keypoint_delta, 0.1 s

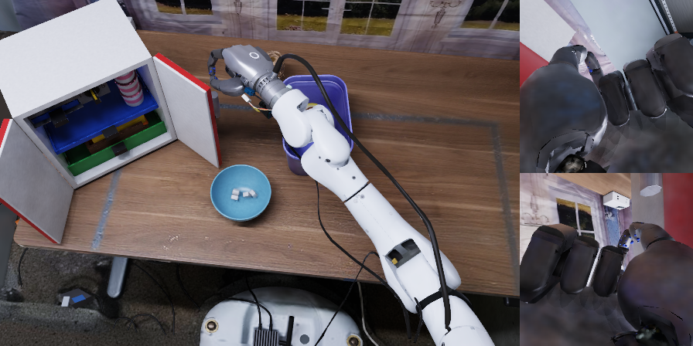R -111 832 657, -63 74 24, -4 28 -96, 0, tips -45 -158 227, -45 -162 227, -22 -139 132, -6 -145 127, 10 -152 120. L -569 769 381, -30 38 88, -21 -92 32, 0, tips -44 164 216, -46 170 217, -24 151 121, -4 154 117, 18 153 117. Camera 1118, 0 90 45, 100 0 0

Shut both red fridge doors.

R500500500499499500499499500t500501500i500500500r500500500 L504511503498502499498502499t500500500i500500500m500500500r500500500
